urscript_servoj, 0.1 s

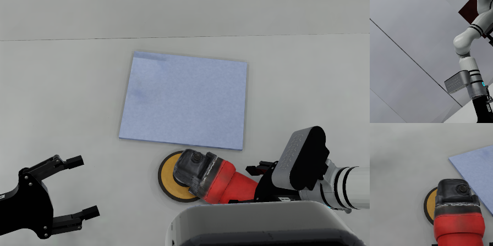R joints 9 107 -112 -91 -124 -52 137, 335 -61 84, 34 59 -74, 87 -49 1, 63. L joints -12 -61 159 70 161 -81 -161, 250 176 294, 34 -94 -5, -66 -20 -72, 63. Camera -22 52 922, 50 -1 -87, -3 -100 0
servoj([0.1578, 1.8664, -1.9626, -1.5874, -2.1572, -0.9086, 2.3832]) # right
rq_move(2) # right
servoj([-0.2127, -1.0650, 2.7838, 1.2158, 2.8177, -1.4088, -2.8096]) # left
rq_move(0) # left

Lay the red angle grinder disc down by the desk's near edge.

servoj([0.1340, 1.8086, -1.9352, -1.7027, -2.1471, -0.9791, 2.4441]) # right
rq_move(0) # right
